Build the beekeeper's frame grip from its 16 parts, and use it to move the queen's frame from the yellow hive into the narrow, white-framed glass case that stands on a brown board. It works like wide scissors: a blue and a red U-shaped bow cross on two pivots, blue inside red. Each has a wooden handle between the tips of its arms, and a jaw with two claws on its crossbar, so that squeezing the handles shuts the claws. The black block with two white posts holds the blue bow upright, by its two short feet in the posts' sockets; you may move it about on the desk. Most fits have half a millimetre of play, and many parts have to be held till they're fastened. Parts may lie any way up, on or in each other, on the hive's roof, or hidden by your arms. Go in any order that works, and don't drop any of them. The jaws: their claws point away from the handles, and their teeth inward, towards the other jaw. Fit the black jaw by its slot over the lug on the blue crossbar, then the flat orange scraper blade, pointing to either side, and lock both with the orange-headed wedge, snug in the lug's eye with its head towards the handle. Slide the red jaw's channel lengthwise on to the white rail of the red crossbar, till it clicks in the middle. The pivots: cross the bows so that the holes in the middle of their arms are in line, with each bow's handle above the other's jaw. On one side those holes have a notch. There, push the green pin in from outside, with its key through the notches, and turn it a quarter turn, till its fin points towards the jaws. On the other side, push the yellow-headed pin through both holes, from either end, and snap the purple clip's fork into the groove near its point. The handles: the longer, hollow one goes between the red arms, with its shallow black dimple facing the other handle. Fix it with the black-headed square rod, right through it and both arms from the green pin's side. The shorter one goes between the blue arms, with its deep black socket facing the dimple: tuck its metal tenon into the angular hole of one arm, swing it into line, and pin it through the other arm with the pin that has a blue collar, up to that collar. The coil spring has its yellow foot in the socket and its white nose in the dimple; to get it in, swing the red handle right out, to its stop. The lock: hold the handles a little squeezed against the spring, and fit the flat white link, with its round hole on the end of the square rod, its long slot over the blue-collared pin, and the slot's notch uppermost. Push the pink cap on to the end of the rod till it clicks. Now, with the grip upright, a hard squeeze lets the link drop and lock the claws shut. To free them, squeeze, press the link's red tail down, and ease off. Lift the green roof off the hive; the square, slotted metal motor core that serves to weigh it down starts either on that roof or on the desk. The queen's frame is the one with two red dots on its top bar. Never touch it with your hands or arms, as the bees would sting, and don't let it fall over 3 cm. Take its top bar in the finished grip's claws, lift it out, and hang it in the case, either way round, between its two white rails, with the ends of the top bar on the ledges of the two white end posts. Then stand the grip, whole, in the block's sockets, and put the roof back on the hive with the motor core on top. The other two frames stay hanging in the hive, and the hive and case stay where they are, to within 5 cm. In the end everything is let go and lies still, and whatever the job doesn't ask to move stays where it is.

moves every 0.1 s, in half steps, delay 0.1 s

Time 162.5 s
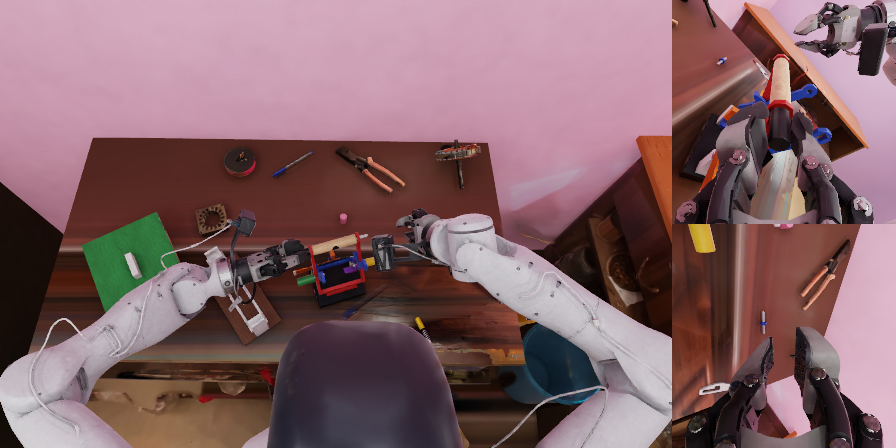C564 R542733363469583547478446581018e622679277 L489731349594498535522424438017e389696269

R563544540487506497500 L494510519478500493490
R541532524492504497500 L497506511487500497490
R539530523492504497500 L497506511487500497490
R544538529489502497500 L496508513481500494490e505514502
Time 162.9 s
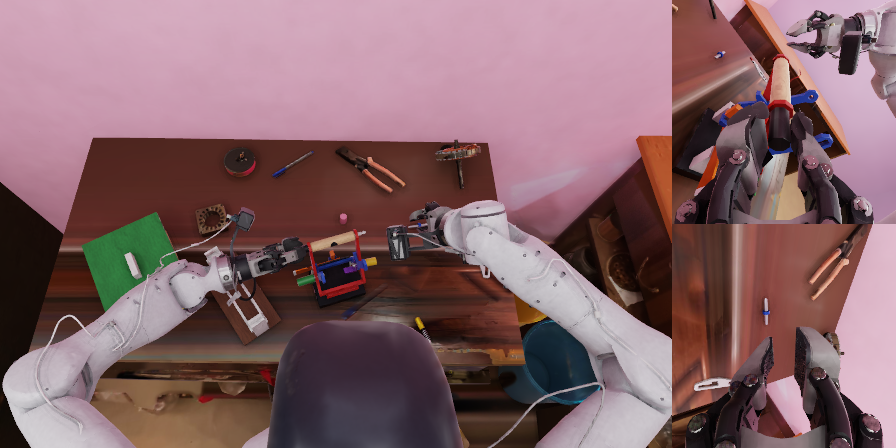C564 R549738367470585543478450584018e621680278 L488732351594499535519418446017e390697270

R560548539487506497500 L493512517479500495490e508520503
R539532523492504497500e493488508 L495508512487500496490
R540532522492504497500e489484510 L498504505497500499514
R548532532489502497500 L499502503500498500514
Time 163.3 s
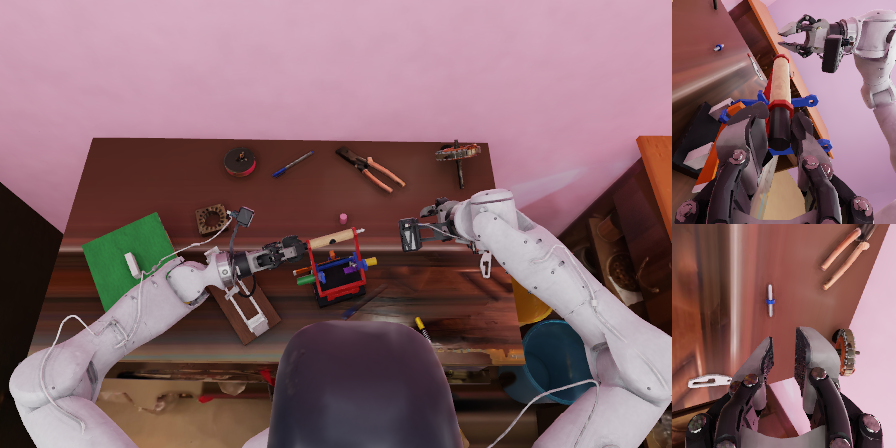C564 R556744373471588538478455587018e619680280 L487734353594499535516413454018e391699271

R563542540488506495500 L499500503500498500512
R539530523494504496500
R532540519492504497500 L477500494
R534552527487504497500e465492532 L454500485
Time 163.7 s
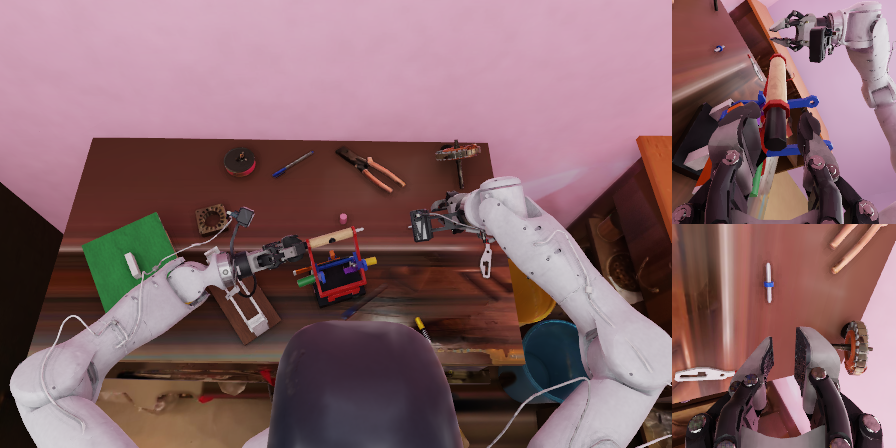C564 R565752379473591532479462590018e614680285 L485733352594499535516413454030e389699269

R541560531485506497500e454490537 L447502484e476502463
R534536523490504494500 L467504488e485508472
R516530514493504495500 L473500491504498507505
R505538509492502497500 L472498490505498511505
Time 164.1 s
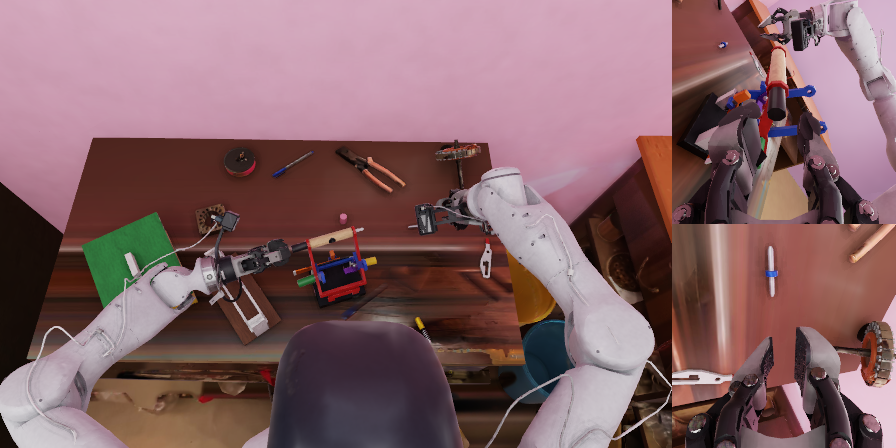C564 R569758383475593528480467592018e608679290 L479734349594501535518413453031e386698265

R500542504492502497500e464498523 L470494493505496509500
R505536504494504496500e467490519 L478494496504496507500
R507524505495502496500 L482494496504498507500
R510518506496502497500 L485494497503498505500
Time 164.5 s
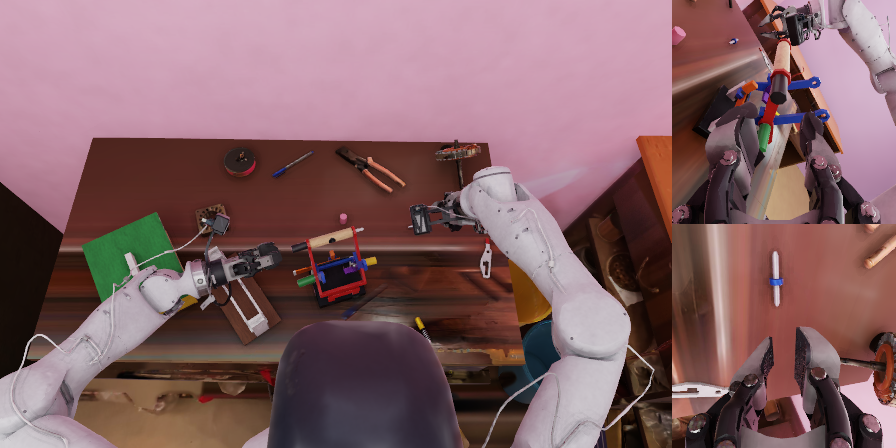C564 R567764384476594523481472594018e602679294 L474734348593505537524416452034e383696261

R508520503495502498500 L486494498503498505500e492502484
R507522501495502498500e475496513 L488496499e494504485
R505520502e473492514 L487498497502498504500
R509516504497502495500 L488502495503498505500
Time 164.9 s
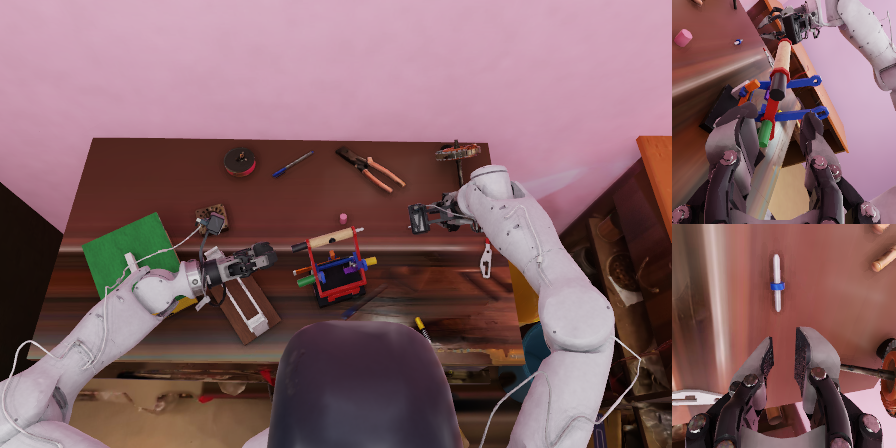C564 R567768384476595521481474595018e599679295 L472733347592507538527417451034e382695259

R509508504 L490498498
R504506500 L496500500
R508506498
R508506498
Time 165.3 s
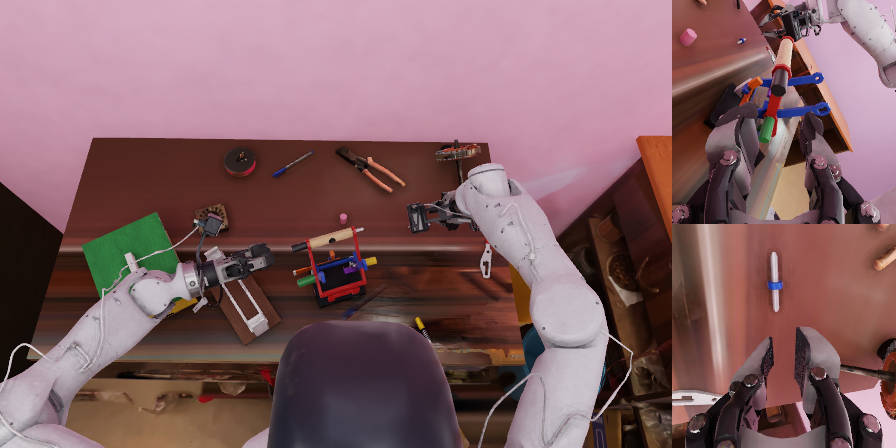C564 R567768385477595521481475595018e596679297 L471733347592508539528418450034e382695258

R508506498
R507506496
R507506496
R505504497
R506504499
R506504499
R506504499
R505502497
R505502497
R504502498
R504502500
R504500500
R504500500
R504502500
R504502500
R504502500
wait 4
L472496490505496513500
L444492479511494526500
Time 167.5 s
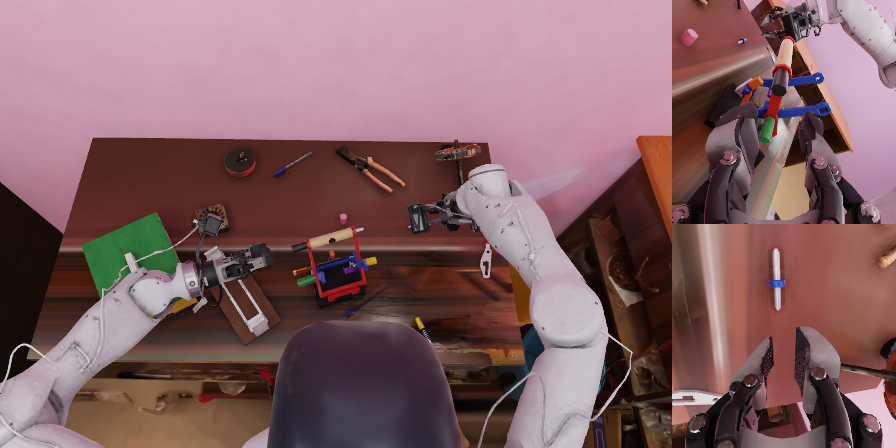C564 R568769385478595520481475595018e596679297 L467734345591514540534421449034e380692255

L452486486510494520500
L456486484512496519500
Re488482504 L446488478515496526500
Re487478505 L451488487512494519500
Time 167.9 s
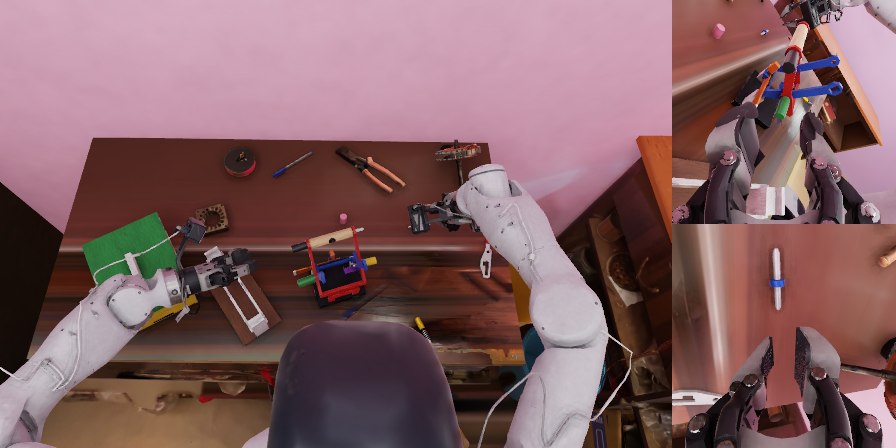C564 R568769385477595520482476595018e596679297 L458733342586524544547432445034e377687247

R504494503 L453486484512496519500
R499492503 L443490477515498526500
R495494503 L450486485513498520500
R496496502 L453486484512498519500
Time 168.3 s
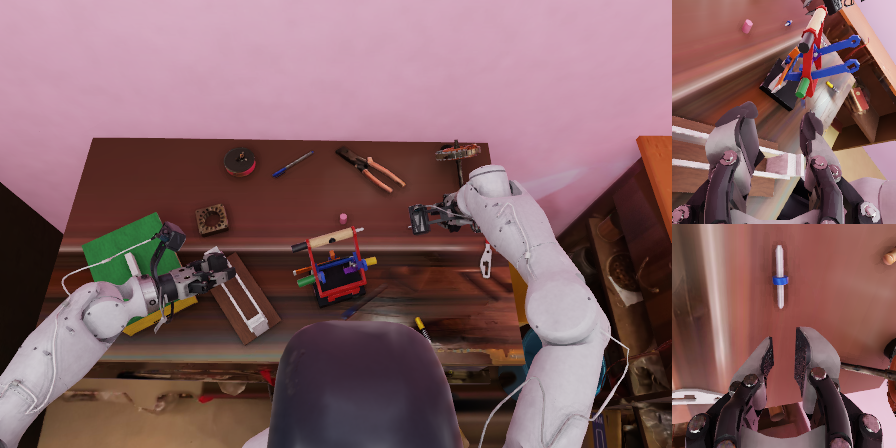C564 R568769385478596520481476595018e594676297 L447731339581532549558444441034e374681237

R497496504e487484505 L443488477515500524500
R497496504e484482504 L448486482513500520500
R502494504 L449486484512502519500
R499494503 L443488477514504522500
